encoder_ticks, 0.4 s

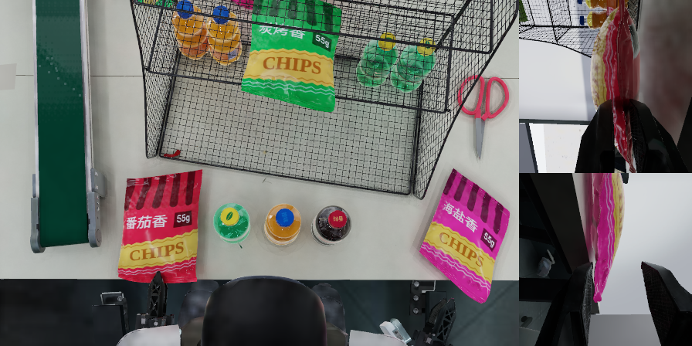R joints 35 -8 -25 26 -76 -23 -61, 73 -323 25, 91 -41 0, 0 -1 100, 33. L joints 44 15 -12 8 80 -2 63, 104 180 41, 100 -3 3, 3 0 -100, 10. Camera 79 7 995, 22 1 -97, 3 -100 0
2451,1962,1769,2346,1181,1785,1349,33,2543,2223,1916,2135,2959,2025,2768,10

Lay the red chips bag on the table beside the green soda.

2451,1962,1769,2346,1181,1785,1349,33,2534,2218,1911,2175,2956,2022,2769,33
